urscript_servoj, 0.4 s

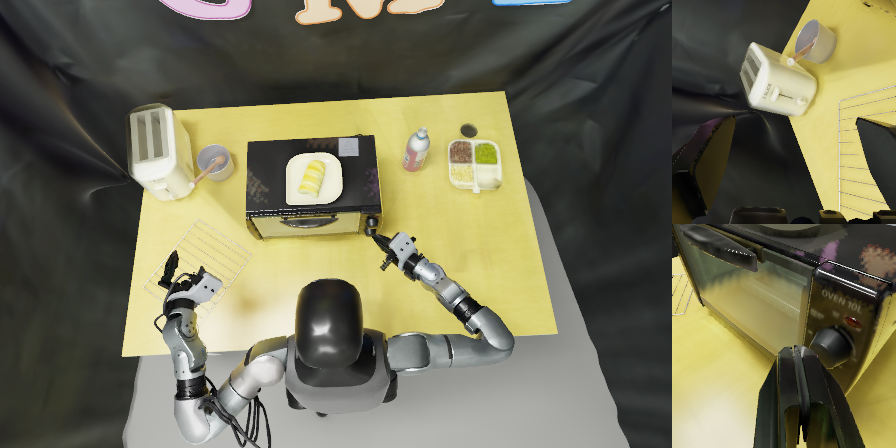R joints -13 -78 19 -31 65 1 11, 284 -104 179, 66 70 -27, 72 -69 -1, 0. L joints 44 50 74 -44 -17 20 -36, 210 340 258, 93 11 -35, -26 -47 -84, 76. Camera -22 -5 1149, 34 0 -94, -2 -100 -1
servoj([-0.2337, -1.3571, 0.3326, -0.5390, 1.1303, 0.0237, 0.1858]) # right
rq_move(255) # right
servoj([0.7654, 0.8673, 1.2922, -0.7687, -0.3041, 0.3544, -0.6246]) # left
rq_move(19) # left

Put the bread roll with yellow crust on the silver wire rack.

servoj([0.5451, 0.8853, 1.1009, -0.7145, -0.4579, 0.3991, -0.4944]) # left
rq_move(17) # left
